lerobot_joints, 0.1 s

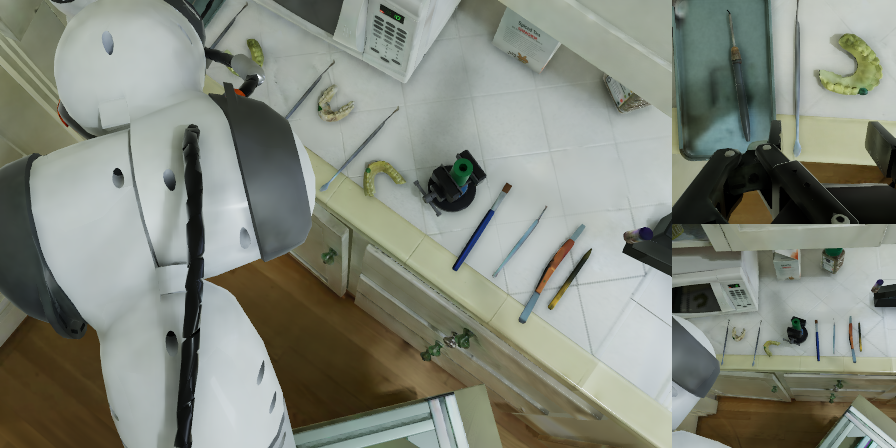R joints -2 37 5 -109 -37 154 -99, 668 4 109, 21 -22 -95, -74 -68 -1, 64. Camera 109 -94 1107, 23 -5 -97, -23 -97 0
{"j1.pos": -2.5, "j2.pos": 37.0, "j3.pos": 4.6, "j4.pos": -109.2, "j5.pos": -37.1, "j6.pos": 154.4, "j7.pos": -99.0, "grip.pos": 73}

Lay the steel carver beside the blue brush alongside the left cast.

{"j1.pos": -2.3, "j2.pos": 33.5, "j3.pos": 5.1, "j4.pos": -112.9, "j5.pos": -37.0, "j6.pos": 153.7, "j7.pos": -98.6, "grip.pos": 100}
